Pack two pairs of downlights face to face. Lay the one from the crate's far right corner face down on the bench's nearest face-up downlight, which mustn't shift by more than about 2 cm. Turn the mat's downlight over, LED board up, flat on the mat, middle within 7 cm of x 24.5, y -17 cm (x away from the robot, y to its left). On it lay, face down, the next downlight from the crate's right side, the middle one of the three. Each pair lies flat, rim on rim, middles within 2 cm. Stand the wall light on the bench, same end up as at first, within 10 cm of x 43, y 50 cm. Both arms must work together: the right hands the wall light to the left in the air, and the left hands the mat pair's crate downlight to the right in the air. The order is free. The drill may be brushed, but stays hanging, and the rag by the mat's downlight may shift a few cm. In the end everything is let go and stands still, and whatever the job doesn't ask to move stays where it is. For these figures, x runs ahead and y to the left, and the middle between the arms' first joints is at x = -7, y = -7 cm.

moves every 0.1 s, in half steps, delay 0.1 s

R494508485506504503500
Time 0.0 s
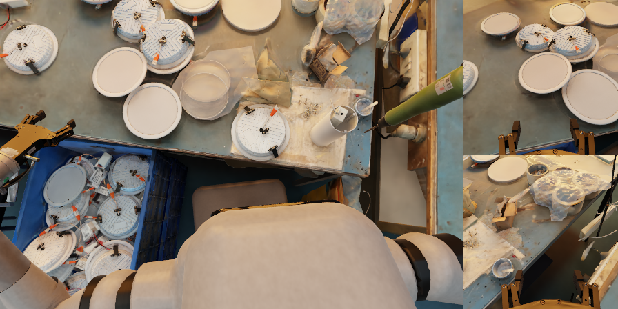C580 R636649324451560564581505558071e636628211 L398649299524558578596500470070e409653188

R490516470511506506500
R481532443519510509500e447546412
R474542424527514512500e422552387
R465560399530520516500
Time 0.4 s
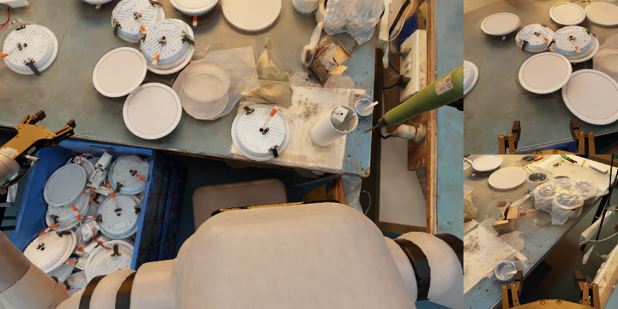C580 R633652318452550572584501555071e628635201 L398649299524558578596500470070e409653188

R458566388534524519500
R440564391534524519500
R424562401532524518500e325520402
R402554420528524516500e335492418
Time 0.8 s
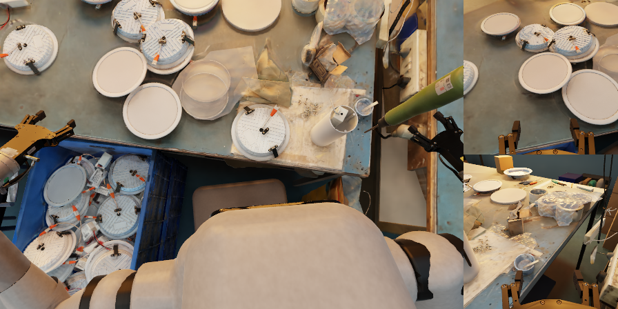C580 R623663298460525588591498542071e599646179 L398649299524558578596500470070e409653188

R390554433521522513500
R377544452517520510500
R374536463515520510500e406430449
R377528470513518510500e472404440
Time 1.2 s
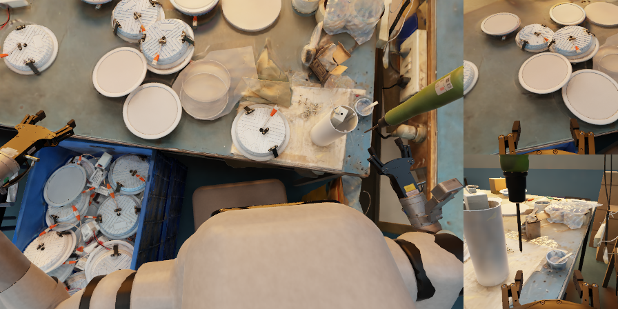C580 R601672287472507596596497528071e570643167 L398649299524558578596500470070e409653188

R376538461505512507500
R393528486503508504500
R410518508503508506500e503484492
R437506520503504504500e512498498
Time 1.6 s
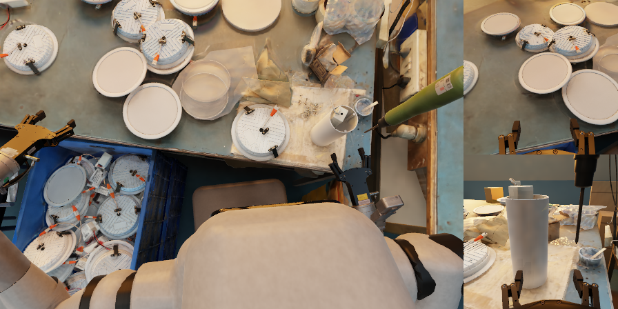C580 R579678283482501598598499518071e566631160 L398649299524558578596500470070e409653188

R453502520
R478500513
R493498507e506500501
Re510498497
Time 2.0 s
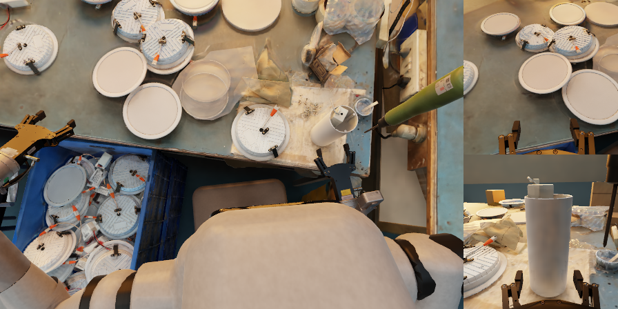C580 R571679286483500598598500517071e566631160 L398649299524558578596500470070e409653188

hold
hold
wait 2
R498500516
R496500532
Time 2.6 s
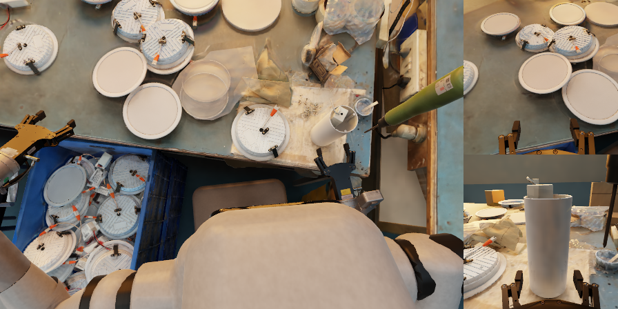C580 R571679287483500598598500517071e568632160 L398649299524558578596500470070e409653188

R494496544e539526513
R493494550e552528515
R488496543
R491494537
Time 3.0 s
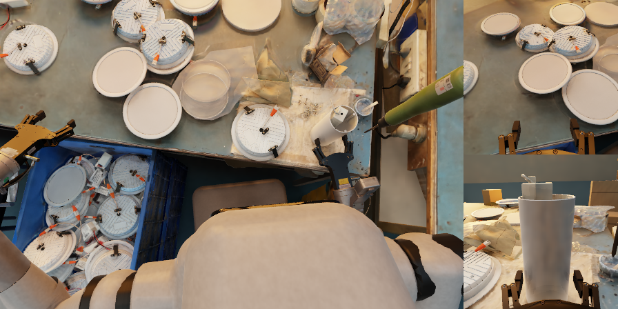C580 R570679295483500599599500517071e574637163 L398649299524558578596500470070e409653188

R494496533e544518516
R494496531e558516518
R492498517500498500492
R495500507500500500492
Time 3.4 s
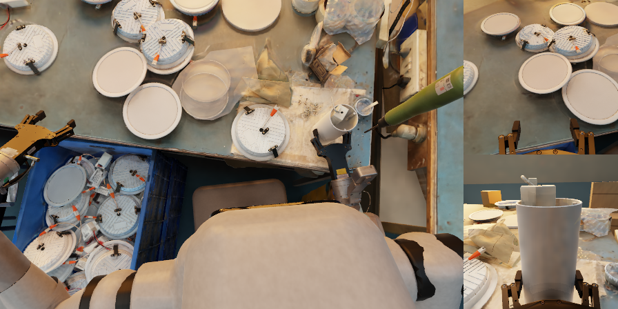C580 R569678300483500599599500517071e580640166 L398649299524558578596500470070e409653188

R498500502500500500484
R500500502500500500492
R500500500500500500492
R500500500500500500492
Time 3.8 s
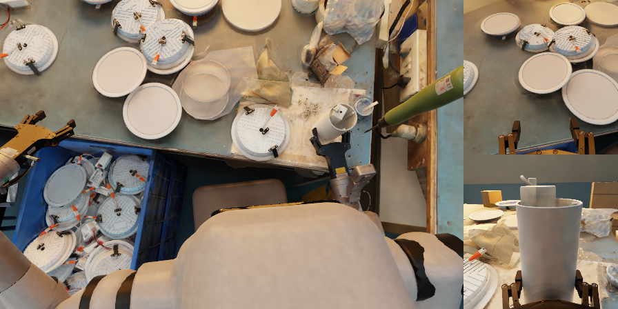C580 R569678301483500599599500517070e581641166 L398649299524558578596500470070e409653188

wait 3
R498482502 L518500504504502499500
R496464501502498500490 L533500506506506497500
R489438505508494501490e549480498 L565500513513510492500e522514489
R483426508508492501490e561478500 L582498517517512490500e528518484
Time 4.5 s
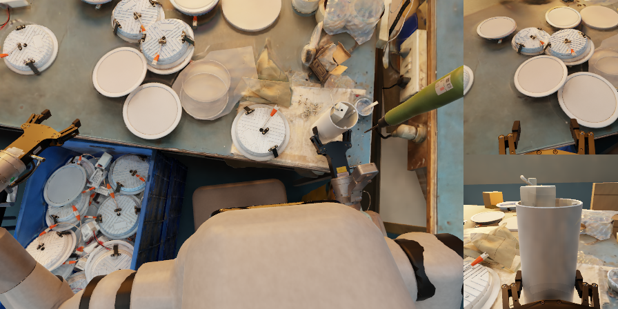C580 R568674301483499598598500517070e582640166 L403649300527554580595500468070e411655188

R451438518506484501490 L599506517517516490500
R432456527504482501490 L609502518520518488500
R406468540504476501490 L614498521522518487500
R389466550506472501490 L614498521524518487500
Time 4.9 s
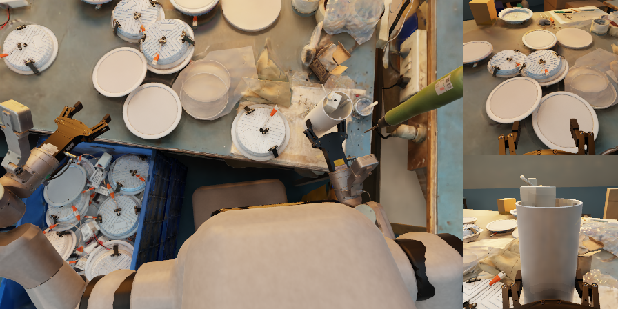C580 R558666305472498596596500528070e589641169 L422649304539541582591498458070e419661186

R378466554506470501490 L614498521524518487500e551528499
R376468554506470503490 L614498521522518485500e546524500
R376472554504468501490 L614502519520520486500
R376472554502468500490 L614500521522518487500
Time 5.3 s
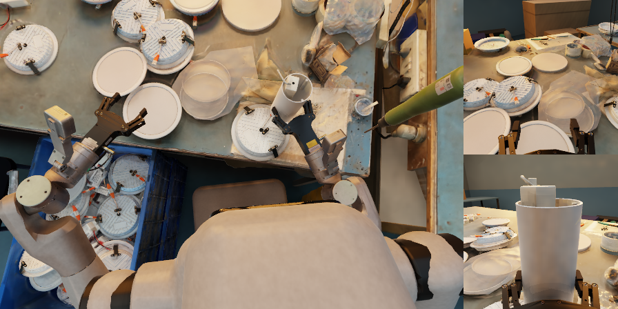C580 R534663315453498588588501547070e590655182 L444648309552523582585498447070e430667186

R376472554502468498490 L614498523520516486500
R374474552502466498490 L614498521518516486500
R391476546504470501490 L608498524515514490500
R408476540504476501490 L605500528511510491500
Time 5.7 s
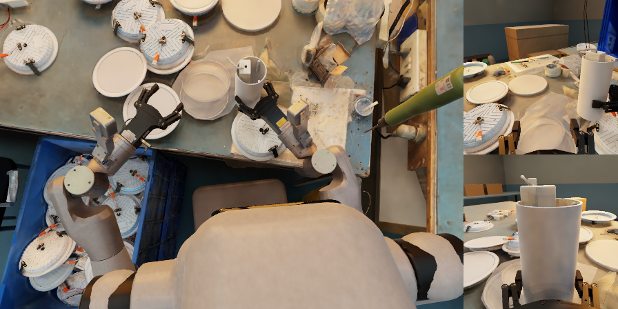C580 R509661324433500574574500567070e587667203 L466648313562507578578500438070e438671189

R434484530502484500490 L597498527507508493500
R453484522502488500490e496510560 L590496524505506495500
R476490513500494500490e507504537 L566496519504504497500
R493492505 L549496512503504496500
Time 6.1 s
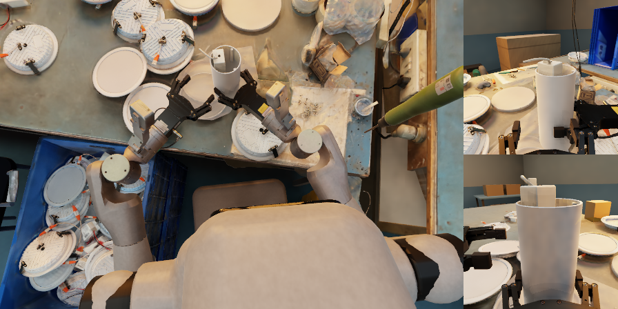C580 R497659329425501567567500575070e584671216 L484648319565501576576501435070e443674194

R500494502 L523498509
R500494500 L510500503
R500494500 L500502502
R500494500
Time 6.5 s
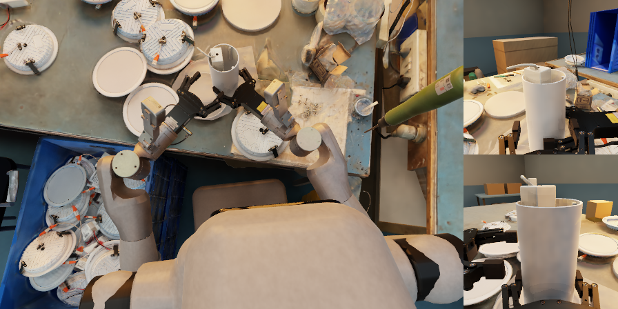C580 R496659329425501566566500575070e585671218 L489648320566500575575500434070e445675196

R500496500
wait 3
L515500512
L529500526
L536498531
L534498533
L529498528
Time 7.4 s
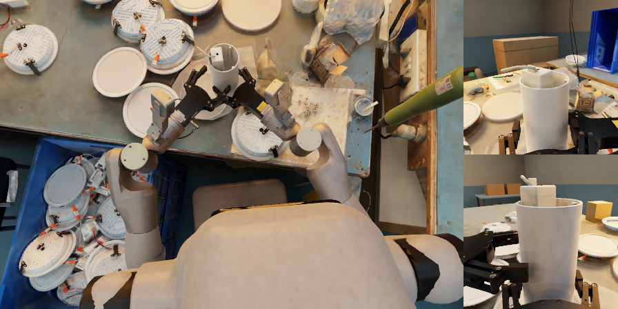C580 R496659329425501566566500575070e585671218 L493648325566500575575500434070e447676201

L525498525
L514498514500500500492e490500515
L505500505500500500492e487498504
L500502500500500500484
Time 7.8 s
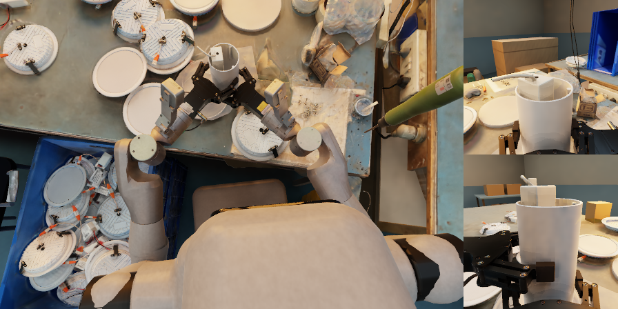C580 R496658329425500566566500575070e585671218 L497648329566500575575500434070e447677206

L500502500500500500492
L500502500500500500492
L500502500500500500492
hold
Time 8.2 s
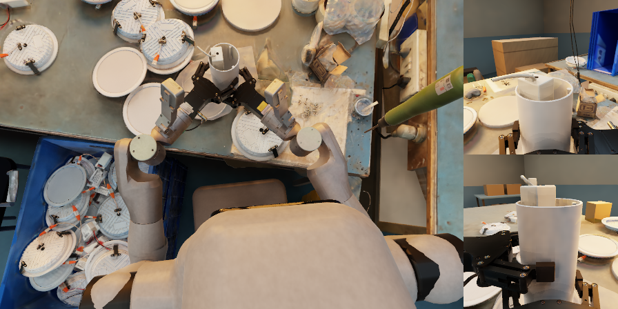C580 R496658329425500566566500575070e585671218 L497648329566500575575500434070e447677206

hold
hold
R500500500500500500514
hold
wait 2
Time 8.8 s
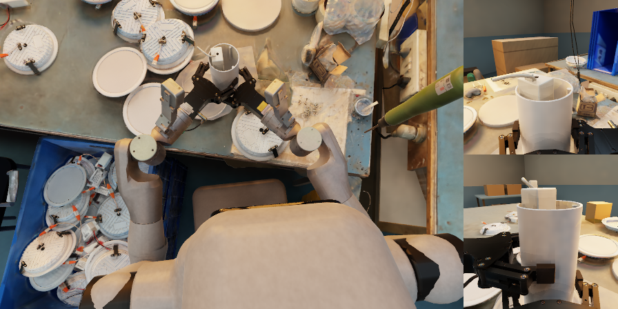C580 R496658329425500566566500575070e585671218 L497648329566500575575500434070e447677206

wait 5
R514500488
R527500475
R550506460
R567510452
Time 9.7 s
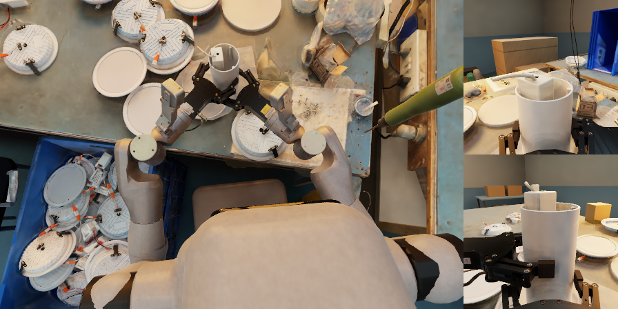C580 R499657326425499566566500575071e588670214 L497648329566500575575500434070e446677206

R587520465495510495500 L480498499500498500490
R598528479491518493500 L462498497500496500490e479496489
R604532490489524490500 L430498497500492500490e473492478
R605534496489526490500 L410498494502488502490
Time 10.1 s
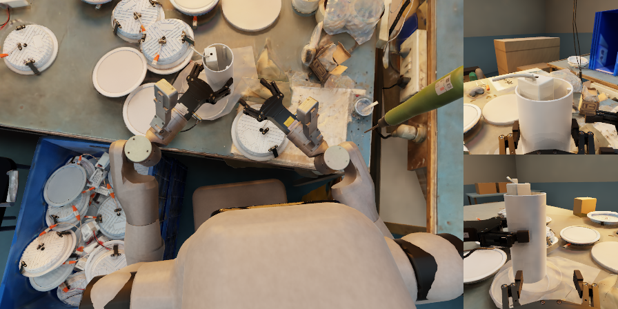C580 R514659320429502570570501571071e595665203 L494648329565500576576499435070e445676205

R605536500489526490500 L384498493502484502490
R605538502487526490500 L370498491500484500490
R596548507481524487500 L360498494500482502490
R589558510478522485500 L360500494500482502490
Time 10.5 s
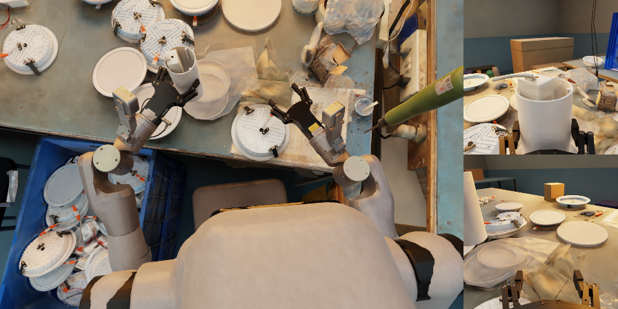C580 R537666321445513583583501555071e599658192 L470647327557500582582500443070e439674199

R575560514476518485500 L360502494500482500490
R564560517476516485500 L357504495500482500490
R548546516481512487500 L355504495500482502490
R536536515485510490500 L355504495500482502490
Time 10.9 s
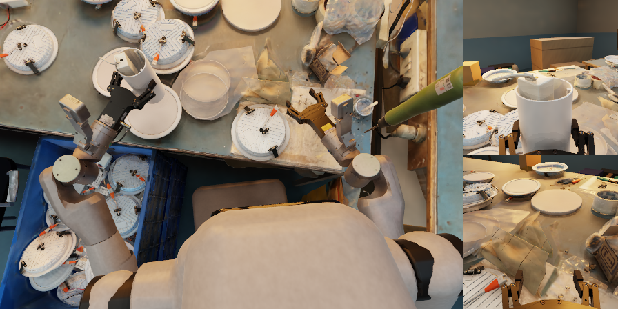C580 R550677323457532585589501545071e599657191 L442647326548500588588500452070e434672196

R521518509493506495500 L357504497500480500490
R509506505 L359504500500480500490
R506504501 L359502502500482500490
R506504501 L357502501502482500490
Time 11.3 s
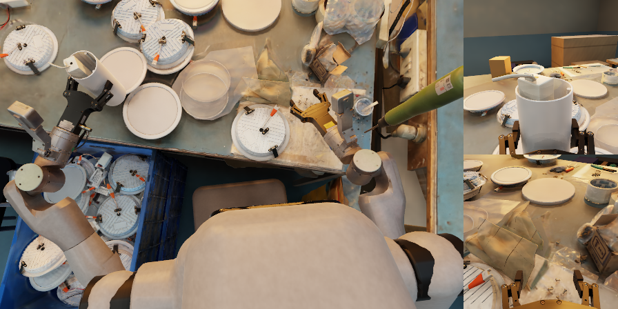C580 R553680325461537584591500542071e600658192 L415649325536500593593500464070e428670197

R506504501 L357502501502480502490
R506504501 L359504502500480500490
R504504501 L363504502500482500490
L367502503502482500490
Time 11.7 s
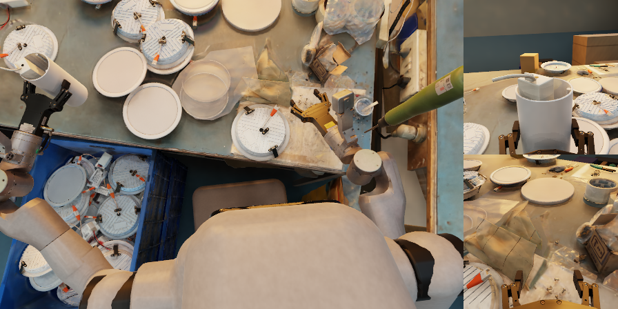C580 R554681325461537584591500542071e600658192 L387650325524501597597500476070e421667202

L389514501502486500490
L411528500502490500490
L440554498500494500490
L460572499
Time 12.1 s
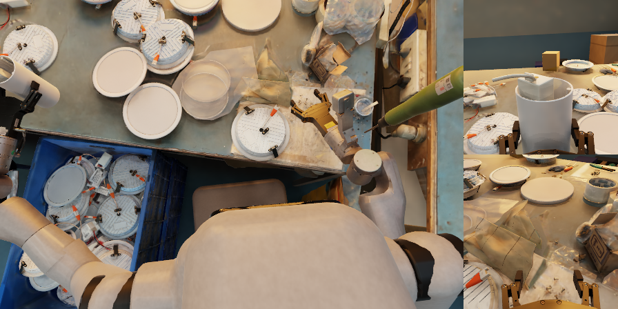C580 R554681325461537584591500542071e600658192 L368653326516500599599501484070e415664207

L478568499
L486550500
L494530499
L498522500
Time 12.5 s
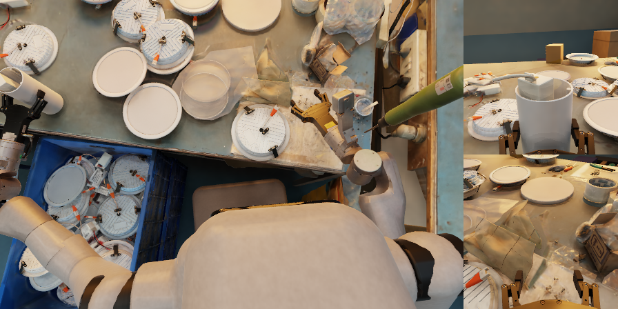C580 R554681325462537584591500542071e600658192 L363667325515500599599501485070e414663210

L498510500500500500514
hold
hold
hold
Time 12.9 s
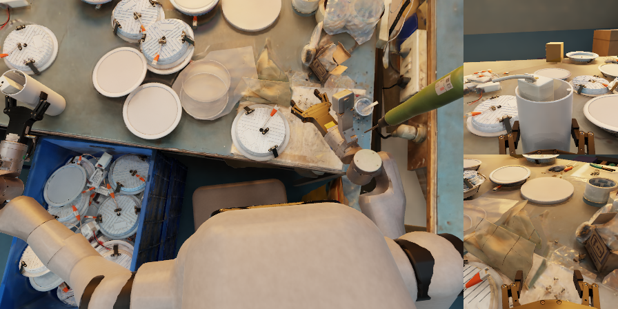C580 R554681325462537584591500542071e600658192 L363669325515500599599501485070e414663210

hold
L498498488
L495494475
L494494469
L496496469
L498500482
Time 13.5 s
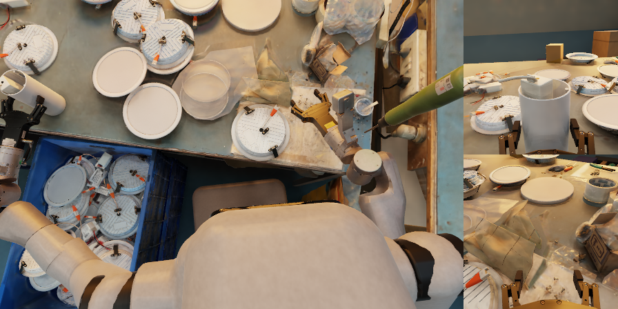C580 R554681325462537584591500542071e600658192 L362667321515499599599501485070e415663208

L499504492
L500504498
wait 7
R496516499
R490532497
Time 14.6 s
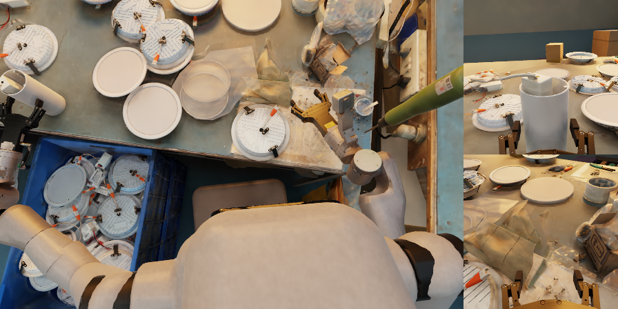C580 R554681325462537585591500542071e599658192 L362667319515500599599501485070e415663206

R481542491
R474540486
R466524483
R460510481
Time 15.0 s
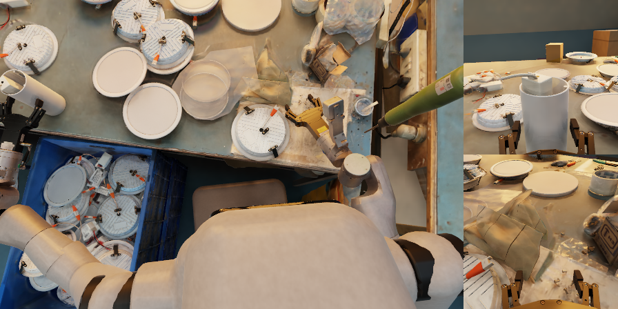C580 R550688323462537585591499541071e598658191 L362667319515500599599501485070e415663206

R458500482
R456498482
R456498482
R456498480
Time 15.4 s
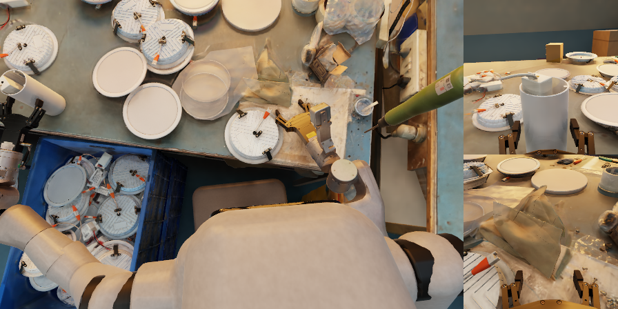C580 R543689320462537585591499541071e595659189 L362667319515500599599501485070e415663206

R460496481
R464496483
R479498491
R490498497
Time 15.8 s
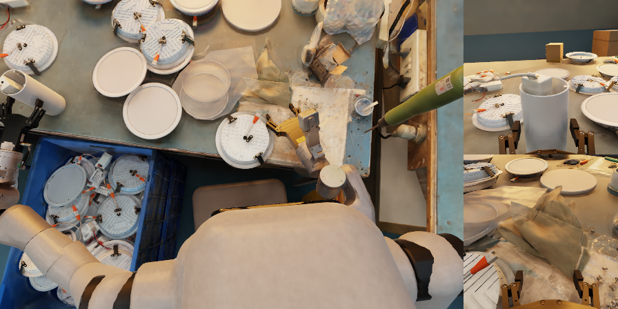C580 R536689317462537585591499541071e593659188 L362667319515500599599501485070e415663206

hold
hold
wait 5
R514488500506498503500 L498500482
R529476498511496506500 L495500463
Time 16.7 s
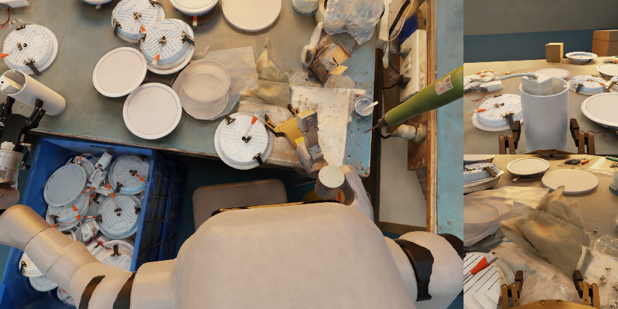C580 R536688317461536585591500542071e593658187 L362667319515500599599501485070e415663205

R548466484519496509500 L491500434
R558462471523494511500 L489498416
R562468440525496509500 L489508402496498499500
R563474418527500510500 L492516396490500501500e503474416
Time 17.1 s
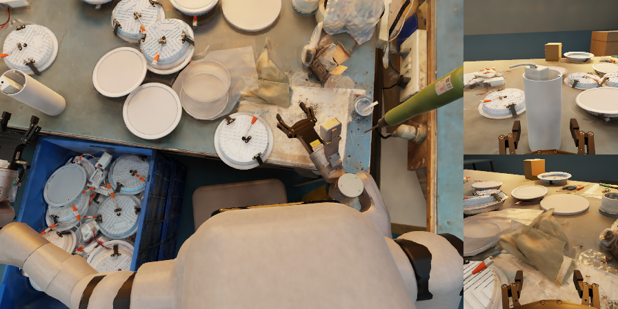C580 R543680314456522587589501545071e597653183 L360667308515500599599500485070e416663199

R560490399519500511500 L503542402476502499500e496460405
R562494395515500508500 L516564409462504501500
R561498393508500503500 L529586415448506497500
R559504391500502500500 L537600418438506496500
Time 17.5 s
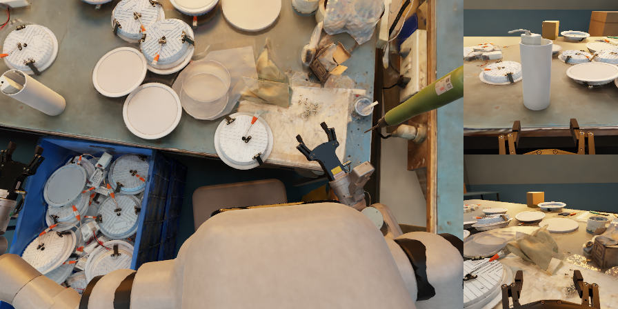C580 R556672295455499589589500545071e600634169 L362677286517519597599495484070e417656181

R552504398 L543604421436508496500e485430433
R547506405 L544602423436508496500e475426448
R533504430 L542608425435504489500
R525506449e488460484 L539604433438500482500
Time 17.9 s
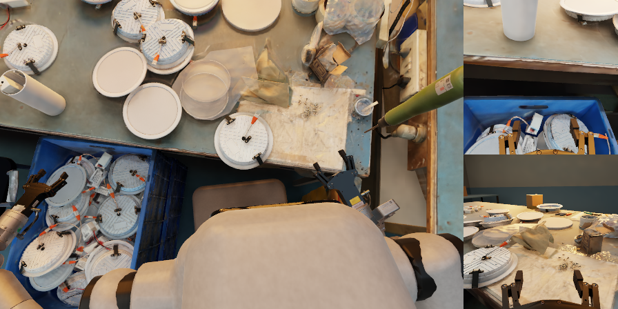C580 R565671276456498590590500544071e601618162 L369698270521558578598483486070e414644170

R514504474e481484487 L529590449445490473492
R509504491 L519578462452480467492
R504500499 L509564479461470463484
L503554492467464461484
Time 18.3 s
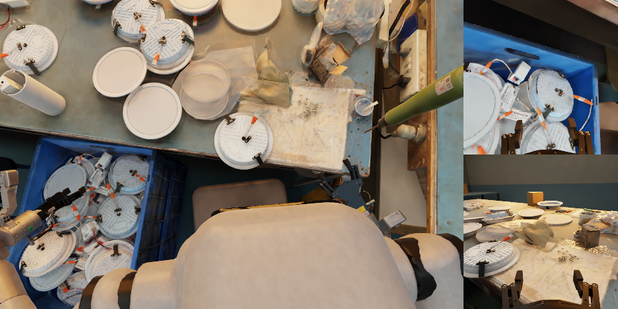C580 R567671272455500589589500545071e599613160 L374716259530578555591460508061e408640172

Re481506493 L498550500471462462484
Re477508493 L496548501473462462484
R504500503 L496544503474466464484e475510555
L497540506478470469484e477508553
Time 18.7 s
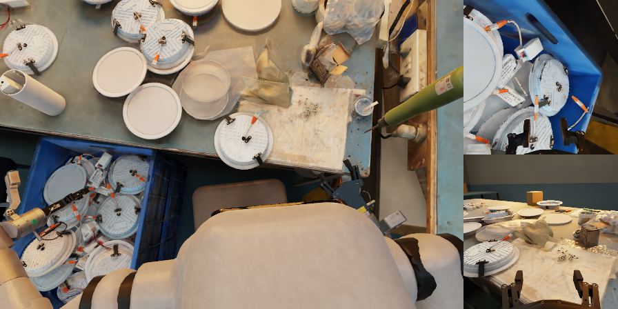C580 R568671272456500590590500544071e596614159 L375727258539579547570441541039e405644182

L505552509483478480484
L516564518488484484484
Re475510493 L526570530495492491487
Re471510492 L528570534498498498493
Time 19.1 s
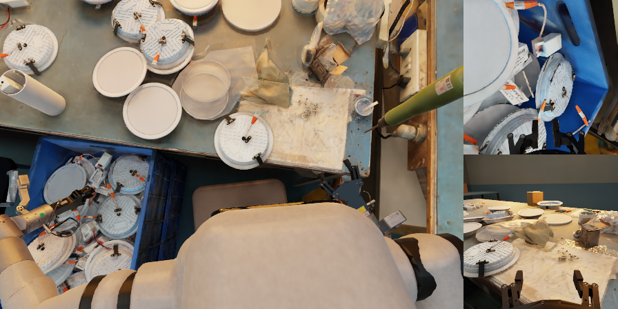C580 R567672271455500589589500545071e596614159 L376738259544579544554438558017e403648192

R504500503 L524556529e505520539
L517540522e500510532
L507522509
L501506506
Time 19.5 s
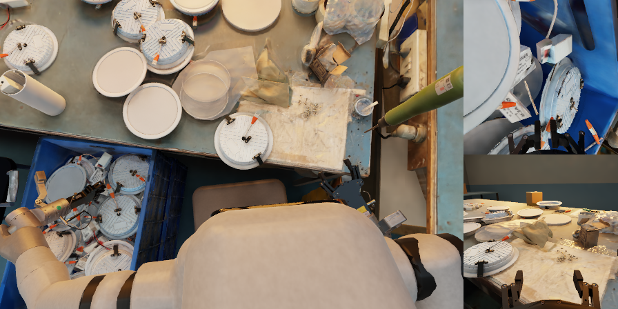C580 R568671272456500590590500544071e593615158 L380748264544578543553438558013e404652199

hold
hold
hold
hold
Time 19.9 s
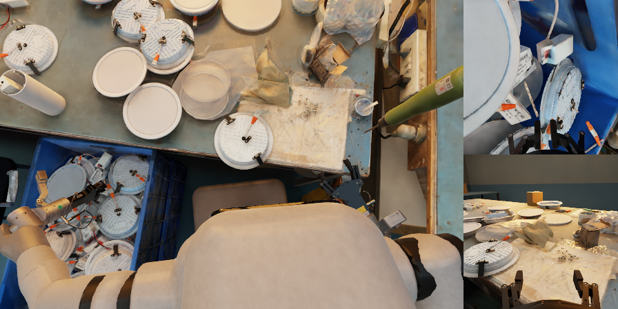C580 R568672272455500589589500545071e593615158 L381749264544578543553438558013e404653200

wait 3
L506514501
L510528501500500498500
L520534505
L519534509
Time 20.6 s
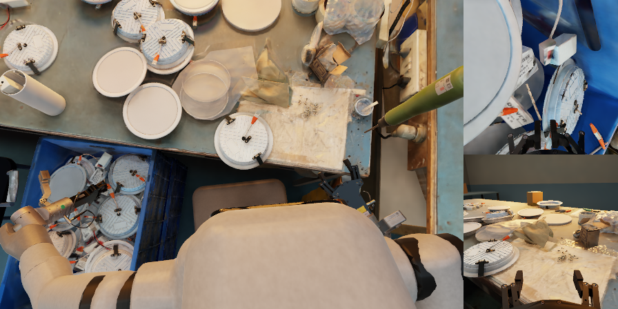C580 R568672272455500589589500545071e593615158 L382752264545578544553438558013e405654202

L519524511
L517514510
L513504510502500498500
L511496511
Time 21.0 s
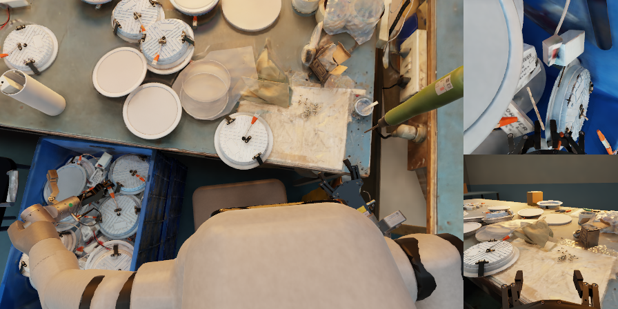C580 R568672272455500589589500545071e593615158 L384756265545578543553438558013e407656205

L510488513505498495500
L511482510505498493500
L515474512505498491500
L516466516507500491500
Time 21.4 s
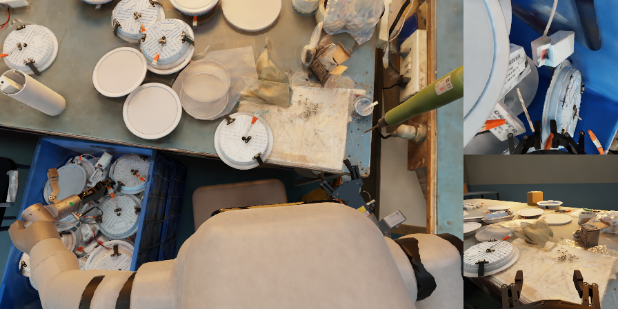C580 R568672272455500589589500545071e593615158 L387754268547575546550434557013e407656204

L518466518507500491495e490486487
L516470516507500491500e490486487
L510488501503502496489
L506496499500500498492
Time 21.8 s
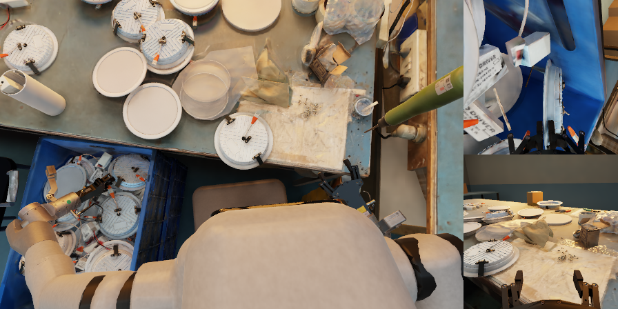C580 R568672272455500589589500545071e593615158 L389748271551570550546429553006e405654202

hold
hold
hold
hold
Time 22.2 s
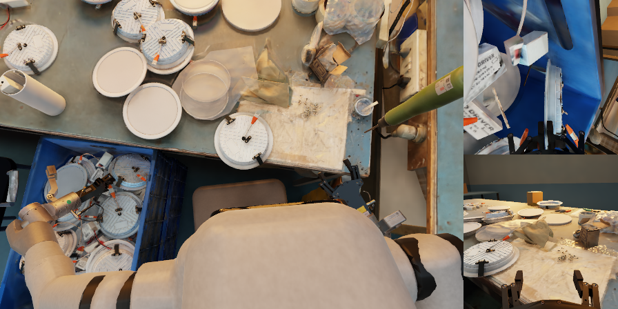C580 R568672272455500589589500545071e593615158 L390748271551570550545428553004e405654202

hold
hold
hold
L500500500500500500514
L500500500500500500506
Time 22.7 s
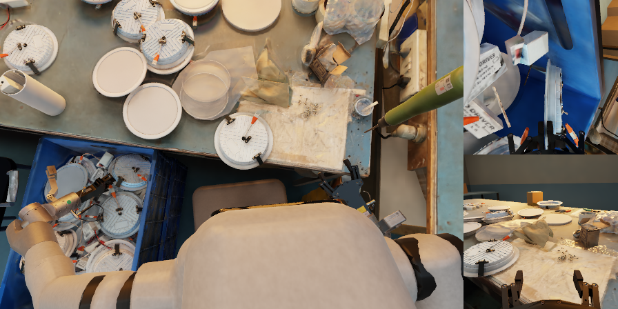C580 R568672272455500589589500545071e593615158 L390748271552570550545428553004e405654201

hold
hold
hold
hold
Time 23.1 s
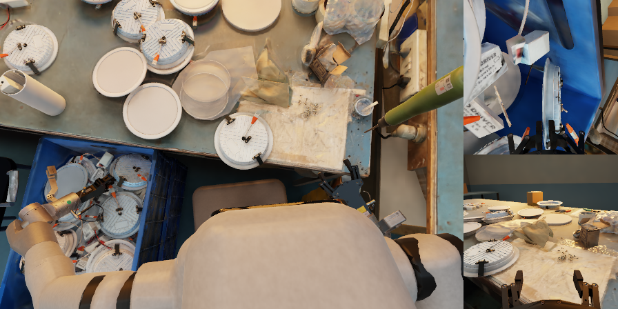C580 R568672272455500589589500545071e593615158 L390748271551570550545429554009e405654201

hold
L502502502
L503506504
L503506504500500500491
L502502502500500500491
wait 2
